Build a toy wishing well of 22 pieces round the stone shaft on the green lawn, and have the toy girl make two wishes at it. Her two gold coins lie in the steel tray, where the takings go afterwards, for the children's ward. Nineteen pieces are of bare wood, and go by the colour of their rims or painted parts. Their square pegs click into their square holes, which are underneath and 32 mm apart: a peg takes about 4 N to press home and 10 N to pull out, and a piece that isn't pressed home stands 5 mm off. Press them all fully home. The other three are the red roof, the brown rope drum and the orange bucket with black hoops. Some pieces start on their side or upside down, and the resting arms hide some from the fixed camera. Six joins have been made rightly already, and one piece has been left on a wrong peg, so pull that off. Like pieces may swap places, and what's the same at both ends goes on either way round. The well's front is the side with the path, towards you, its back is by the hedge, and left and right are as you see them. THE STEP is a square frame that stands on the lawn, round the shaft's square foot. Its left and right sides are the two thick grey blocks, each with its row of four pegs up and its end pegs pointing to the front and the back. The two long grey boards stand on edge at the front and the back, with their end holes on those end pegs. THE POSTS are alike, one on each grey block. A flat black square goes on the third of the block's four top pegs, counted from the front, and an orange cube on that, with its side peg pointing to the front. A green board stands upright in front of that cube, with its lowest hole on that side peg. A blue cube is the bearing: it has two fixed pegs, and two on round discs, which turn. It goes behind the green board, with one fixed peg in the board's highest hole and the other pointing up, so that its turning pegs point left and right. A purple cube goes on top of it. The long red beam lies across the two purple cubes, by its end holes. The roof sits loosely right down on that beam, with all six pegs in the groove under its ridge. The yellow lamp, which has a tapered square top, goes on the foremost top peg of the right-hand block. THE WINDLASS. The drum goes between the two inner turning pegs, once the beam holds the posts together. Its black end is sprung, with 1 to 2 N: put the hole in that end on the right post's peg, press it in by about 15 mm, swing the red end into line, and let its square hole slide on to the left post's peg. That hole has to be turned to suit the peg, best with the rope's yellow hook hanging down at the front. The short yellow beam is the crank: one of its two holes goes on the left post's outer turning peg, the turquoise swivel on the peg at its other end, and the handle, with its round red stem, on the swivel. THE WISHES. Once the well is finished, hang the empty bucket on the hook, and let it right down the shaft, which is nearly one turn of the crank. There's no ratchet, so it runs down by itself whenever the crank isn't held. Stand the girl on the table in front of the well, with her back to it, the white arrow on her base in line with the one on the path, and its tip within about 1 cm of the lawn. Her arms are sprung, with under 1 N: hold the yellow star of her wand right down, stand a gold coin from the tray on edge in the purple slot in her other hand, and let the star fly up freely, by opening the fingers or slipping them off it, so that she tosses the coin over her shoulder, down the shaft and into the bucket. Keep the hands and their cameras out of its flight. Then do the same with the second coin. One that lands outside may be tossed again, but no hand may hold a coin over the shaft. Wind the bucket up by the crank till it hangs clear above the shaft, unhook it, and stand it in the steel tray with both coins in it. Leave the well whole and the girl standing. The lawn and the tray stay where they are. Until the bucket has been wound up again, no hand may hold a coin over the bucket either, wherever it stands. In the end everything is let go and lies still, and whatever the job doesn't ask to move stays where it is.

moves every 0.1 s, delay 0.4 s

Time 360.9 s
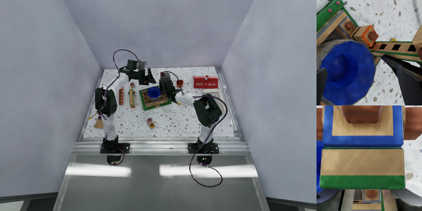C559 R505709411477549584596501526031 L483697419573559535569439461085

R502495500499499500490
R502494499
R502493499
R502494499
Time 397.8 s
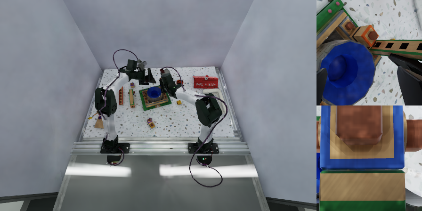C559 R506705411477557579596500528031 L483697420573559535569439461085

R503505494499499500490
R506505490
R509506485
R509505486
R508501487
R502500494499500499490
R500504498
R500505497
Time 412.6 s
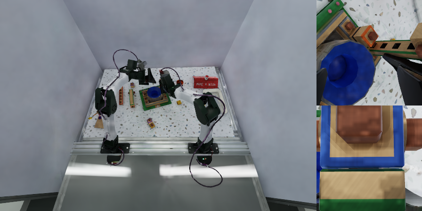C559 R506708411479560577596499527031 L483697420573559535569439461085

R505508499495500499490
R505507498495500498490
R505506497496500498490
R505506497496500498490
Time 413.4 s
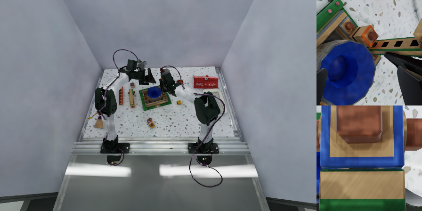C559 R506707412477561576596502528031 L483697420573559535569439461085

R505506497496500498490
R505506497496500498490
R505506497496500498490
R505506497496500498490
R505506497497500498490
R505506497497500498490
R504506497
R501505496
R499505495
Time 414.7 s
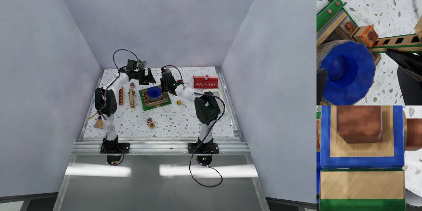C559 R508708413478563575596502526031 L483697420573559535569439461085

R500504496
R499504496
R499504496
R499504496
R499504496
R499504496
R499504496
R499504496
R499504496
R499504496
R500503497
R500503497
R500503497
R499503497
R499503497
R500503497
R500503498
R500503498
R495502495506498500490
R491503491513497501490
R493507491510497500490
R495505492505498499490
R497505494
R498505495
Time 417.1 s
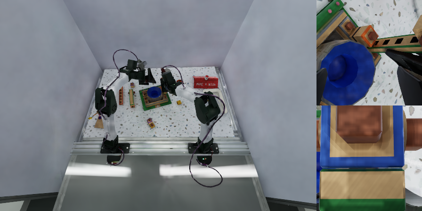C559 R508709412478562575596502527031 L483697420573559535569439461085

R499504496
R499502496500499500490
R499502496
R499502496
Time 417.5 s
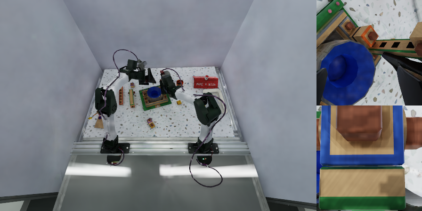C559 R507709411477558578596500528031 L483697420573559535569439461085

R499502496
R499502496
R499502496
R499502496
R499502496
R499502496
R500502496
R500502496
R500502496
R501502496
R501502496
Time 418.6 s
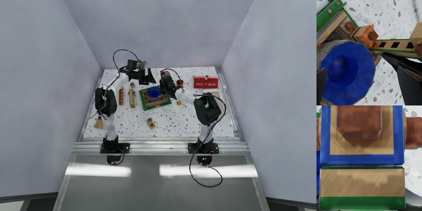C559 R506709412477557579596500528031 L483697420573559535569439461085

R501502496
R501502496
R501502496
R501502496
R501502497
R501502497
R502502498
R502502498
R505504491498499500490
R507505483497499501490
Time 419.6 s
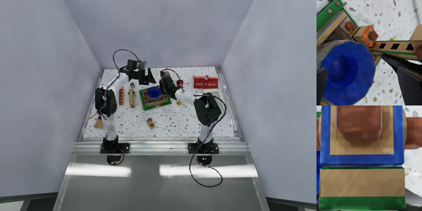C559 R506709411476557579596500529031 L483697420573559535569439461085

R508506484497499500490
R505506490497500500490
R500503501
R499503506497502499490
R501502503497502499490
R502500500497501499490
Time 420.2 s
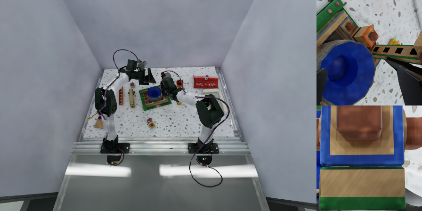C559 R508710407476557578596500529031 L483697420573559535569439461085

R500501504
R498501508499502499490
R497500508
R497498508500501500490
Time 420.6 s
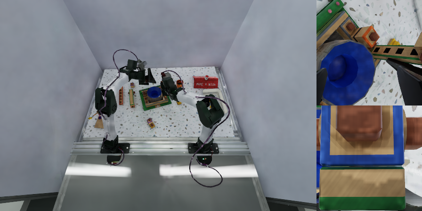C559 R508710407476558578596500529031 L483697420573559535569439461085

R497498508
R497499508
R497499508
R497499508
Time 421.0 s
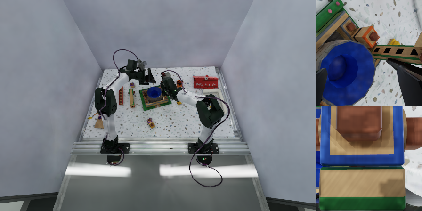C559 R508710407476558578596500529031 L483697420573559535569439461085

R497499508
R497498508
R497498508
R498497507
R499496506
R499496505
R499496505
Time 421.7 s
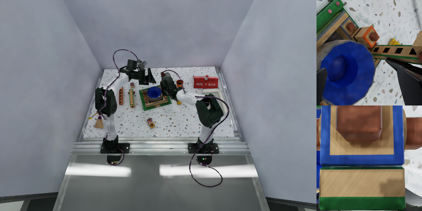C559 R508710408476559577596500529031 L483697420573559535569439461085

R499496505
R499496505
R499496505
R499496505
R499496504
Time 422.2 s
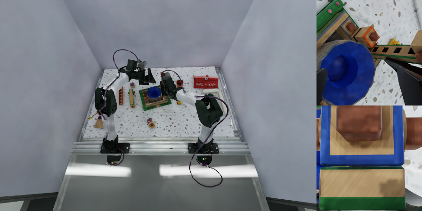C559 R507710408477559577596500529031 L483697420573559535569439461085

R499496504
R499496504
R499496504
R499496504
R499496504
R499496504
R500496504
R500497503
R500497503
R500497503
R500497503
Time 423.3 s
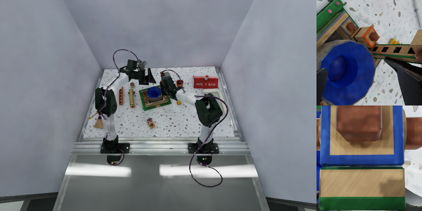C559 R507710408477559577596500529031 L483697420573559535569439461085

R500497503
R500497503
R500497503
R500497503
R500498502
R500498502
R500498502
R500498502
R503495503503502500490
R505492505505503501490
R504493504504502500490
R503494502503501501490
R502497501
R501498501
R500499502
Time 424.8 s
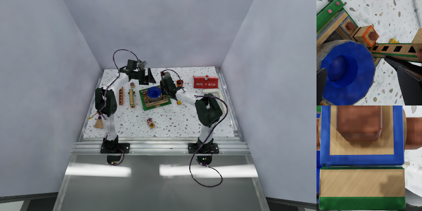C559 R507709409478558578596500528031 L483697420573559535569439461085

R499499504
R498499505
R497500506
R498500506501500500490
R498499506
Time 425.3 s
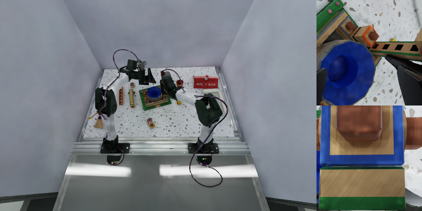C559 R507708410478557579596500527031 L483697420573559535569439461085

R498494508503501501490
R498491509505501502490
R499491507504501502490
R499491506504501502490
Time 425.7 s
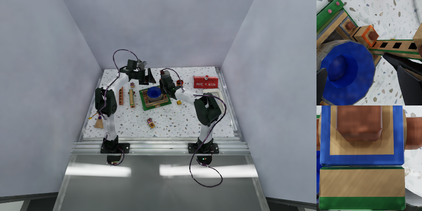C559 R506708412478556580596500527031 L483697420573559535569439461085

R499491506504501502490
R499491506504501502490
R499491506504500502490
R499491506504500502490
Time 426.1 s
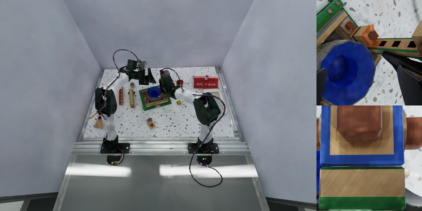C559 R506708413478556580596500527031 L483697420573559535569439461085

R499491506504500502490
R498491505504500502490
R498491505504500502490
R498491505504500502490
R498492505503500502490
R498492505503500502490
R498492505503500502490
R498492504503500502490
R498492504503500502490
R498492504503500502490
R498492504503500502490
R498492504503500502490
R497492504503500502490
R497493504503500502490
R497493503503500502490
R498494503503500502490
R498494503
R498494503
R498494503
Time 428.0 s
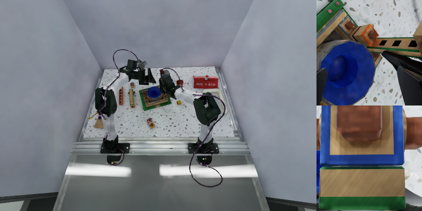C559 R505708413478555581596500526031 L483697420573559535569439461085

R499501503500500500490
R501508503498499499490
R501510504
R501512505498499499490
R502513507
R503515508497499499490
R504515509
R504516509
R505516505497500498490
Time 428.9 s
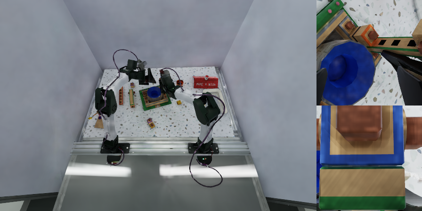C559 R505708413478555581596500526031 L483697420573559535569439461085

R505517505497500498490
R504513502497500498490
R503509499497499498490
R503505493497498498490
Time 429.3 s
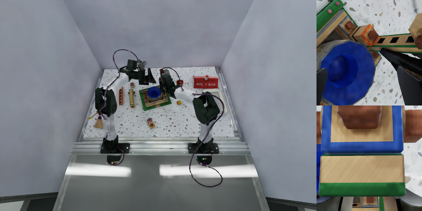C559 R505708415477554581596501527031 L483697420573559535569439461085

R504502488497498498490
R504503488497498498490
R504503488497498498490
R504503491497498498490
R503503493497498498490
R503503493497498498490
R502503492497498498490
R502503492497498498490
R502503492497498498490
R503503493497498498490
R503503493497498498490
R503503493497498499490
R502503492497498498490
R502503492497498498490
R502503493497498498490
R503503493497498498490
R503503493497498499490
R502503493497498499490
R502503492497498498490
R502503492497498498490
R502503492497498498490
R503503493497498498490
R503503493497498498490
R503503493497498499490
R502503493497498499490
R502503493497498498490
R502503493497498498490
R502503493497498499490
R502503493497498499490
R502503493497498499490
R502503493497498498521 L486510500494494506500
R502503493497498498521 L472521501488489512500
R502503493497498499520 L455531494481484520500
R503504492497498498500 L445536487476481527500
R504494490497499498500 L431537476471479533500
R505484488497501498500 L423537464468478538500
R507475483496501498500 L420529455467480539500
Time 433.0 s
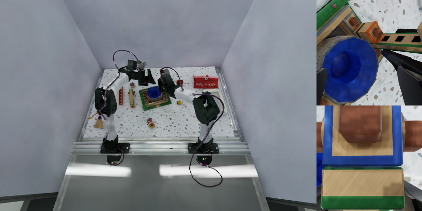C559 R505708415477554581596501527050 L481699419569564534573440466085

R510471478495501497500 L418522449468482540500
R517480466492499493500 L425514454472486536472
R522492455488497490500 L431510459476488533472
R529499438484494486500 L446513470482491525480
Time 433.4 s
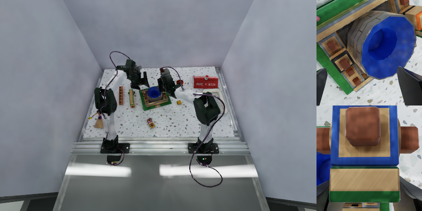C559 R505704415476552582596501527051 L465706414543586528590458490085

R535502425482492484500 L458518479487493520500
R546507416481490483500 L473522485490495512500
R555515411480489483500 L483528486491496508500
R568526423478494484500 L488525487491496505500
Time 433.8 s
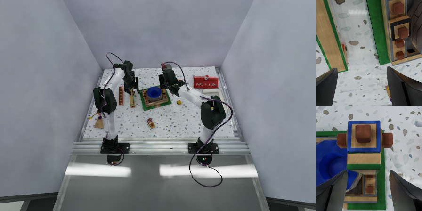C559 R508691410475551582596502528051 L447709405512599511599487507058

R578532437477499486500 L491518492494497504500
R587537453477506488500 L491511496496497504500
R588541458477510491500 L491510496496497504500
R585541459477513494500 L491510494495497504500
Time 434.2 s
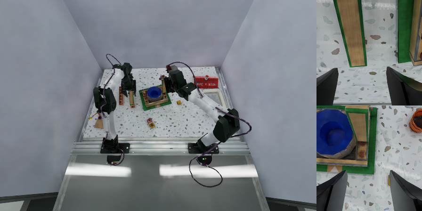C559 R518680391473555579594497534051 L441713402502600505599497510058

R581539459477514497500 L491510494495497504500
R573537457479515500500 L491510494495497504500
R564537455480515502500 L491510494495497504500
R549536454481513504500 L491510494495497504500
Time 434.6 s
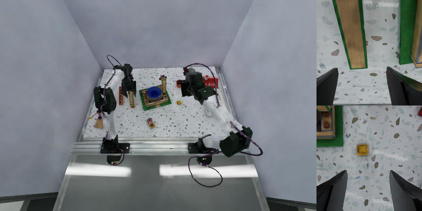C559 R545679382485562577597495523051 L441714401502600505599497510058

R538533456482511505500 L491510494495497504500
R525531462484508505500 L492509494495497503500
R517531467485506505500 L493507494496498503500
R504531473486502505500 L496503494497499502500
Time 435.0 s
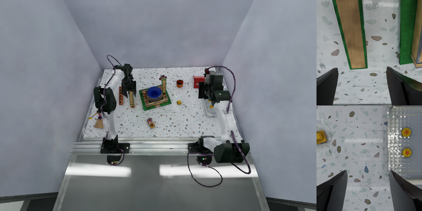C559 R572681375504566575600496498051 L441714401502600505599497510058

R496530479486499505500 L498501495
R491529482486497505500 L498500496
R491529483487497505500 L499500496
R491529483487497505500 L499500496
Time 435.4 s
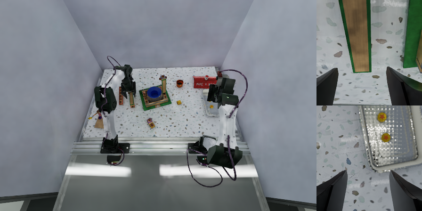C559 R585681369514568572599497484051 L440716401500600503599500512058

R491528483487498505500 L499500496
R491528484487498505500 L499500496
R492527484487498505500 L499500496
R492527484487498505500 L499500496
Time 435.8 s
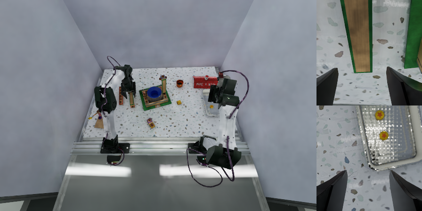C559 R585682368514568572599497484051 L440717401499600503599500512058

R492527484487498505500 L499500496
R491527484487498505500 L499500496
R492527484487498505500 L499500496
R492527484487498505500 L499500496
R492527484487498505500 L499500496
R491527484487498505500 L499500497
R491527484487498505500 L500500498
R493525485488498504500
R494523486489499504500
R494522487489499504500
